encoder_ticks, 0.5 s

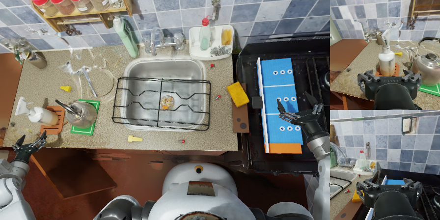R joints -104 59 70 134 41 -32 -22, 422 -345 574, 94 24 -26, 25 -97 1, 102. L joints 143 -49 -108 -95 -59 25 30, 274 755 536, 82 23 -52, 23 -97 -6, 101. Camera 148 7 1363, 26 16 -95, 3 -99 -16
859,2716,2845,3571,2515,1680,1802,102,3677,1487,819,969,1372,2337,2395,101

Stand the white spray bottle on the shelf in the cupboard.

859,2716,2845,3571,2515,1680,1802,102,3673,1520,800,980,1308,2372,2366,102
